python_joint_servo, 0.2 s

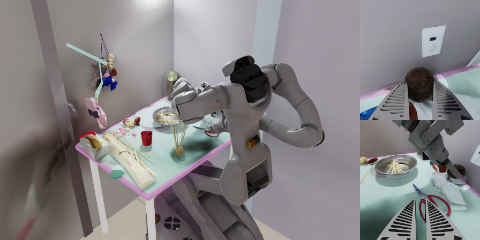R joints -136 5 -24 -155 -13 -37 -19, 319 -175 65, 78 -14 -61, -18 -98 0, 22. L joints 11 -23 71 -21 -17 12 -51, 465 -365 37, -9 -72 -69, -99 12 0, 60. Camera -841 1019 1248, 63 -53 -56, -65 -76 0
right.servo_j([-2.373, 0.093, -0.418, -2.699, -0.222, -0.639, -0.331])
right.gripper.move(0.022)
left.servo_j([0.189, -0.396, 1.248, -0.371, -0.300, 0.213, -0.888])
left.gripper.move(0.060)

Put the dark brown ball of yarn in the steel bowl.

left.servo_j([0.192, -0.399, 1.243, -0.368, -0.291, 0.209, -0.890])
left.gripper.move(0.045)
